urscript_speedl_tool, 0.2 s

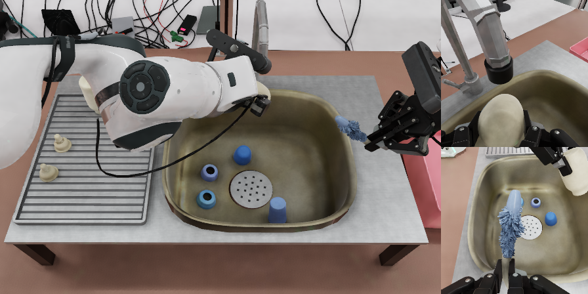R 281 555 386, -57 82 0, 0 1 100, 12. L 67 574 526, 48 66 58, 77 1 -64, 54. Camera 873, 0 83 56, 100 0 0

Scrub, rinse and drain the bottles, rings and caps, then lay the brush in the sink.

speedl(in_tool([0.000, 0.000, 0.000, 0.00, 0.00, 0.00]), a=5) # right
rq_move(255) # right
speedl(in_tool([-0.062, -0.172, -0.058, -0.06, -0.64, 0.14]), a=5) # left
rq_move(211) # left
